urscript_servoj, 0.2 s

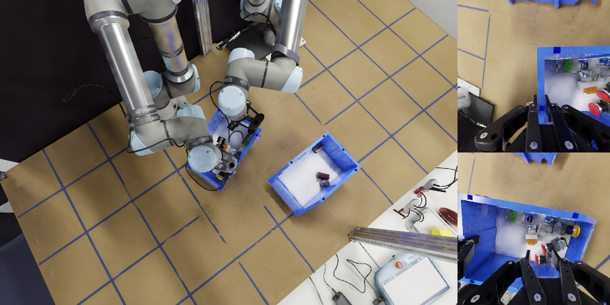R joints 73 -94 118 -100 -78 -48, 398 -294 159, -19 28 -94, 47 -82 -34, 48. L joints -137 -117 -76 -92 96 -67, 339 -136 187, -10 27 -96, 32 -91 -28, 17. Camera 617 -404 1048, -21 16 -96, 58 81 0
servoj([1.2784, -1.6388, 2.0625, -1.7444, -1.3624, -0.8359]) # right
rq_move(114) # right
servoj([-2.3925, -2.0431, -1.3318, -1.6032, 1.6793, -1.1614]) # left
rq_move(206) # left

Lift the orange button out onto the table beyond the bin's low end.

servoj([1.2810, -1.6415, 2.0689, -1.7495, -1.3597, -0.8382]) # right
rq_move(115) # right
servoj([-2.3926, -2.0414, -1.3283, -1.6079, 1.6795, -1.1606]) # left
rq_move(255) # left
